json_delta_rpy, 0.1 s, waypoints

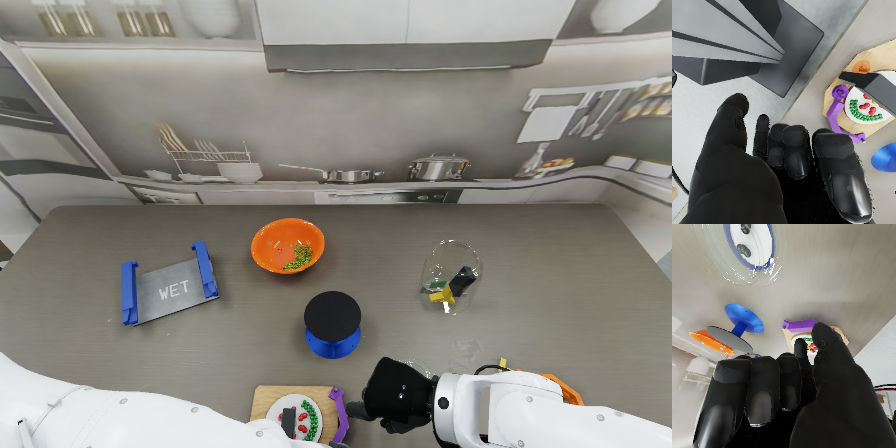R 312 -87 80, -17 15 -97, -64 -77 -1, 16, tips -16 -136 174, -18 -169 173, -13 -137 112, 1 -131 102, 13 -132 90. L 152 -49 98, -68 -6 -73, 67 -45 -59, 30, tips -1 131 183, -3 176 182, 2 139 117, 13 138 106, 27 128 86. Camera 118 -33 696, 71 2 -70, 2 -100 -1

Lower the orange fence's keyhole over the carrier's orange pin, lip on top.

{"right": {"position": {"x": 10.3, "y": -34.1, "z": 1.1}, "rotation": {"roll": -0.1, "pitch": -0.1, "yaw": -0.8}, "grip": 0.19, "thumb": {"thumb_x": 0.1, "thumb_y": -0.1, "thumb_z": 0.0}, "index": {"index_x": 0.3, "index_y": 0.6, "index_z": -0.3}, "ring": {"ring_x": 0.1, "ring_y": 0.0, "ring_z": 0.1}}, "left": {"position": {"x": 0.8, "y": 0.3, "z": -0.3}, "rotation": {"roll": -0.3, "pitch": 0.5, "yaw": 0.2}, "grip": 0.33, "thumb": {"thumb_x": 0.4, "thumb_y": 0.1, "thumb_z": -0.1}, "index": {"index_x": 0.3, "index_y": -0.5, "index_z": -0.2}, "ring": {"ring_x": 0.0, "ring_y": 0.0, "ring_z": 0.1}}}
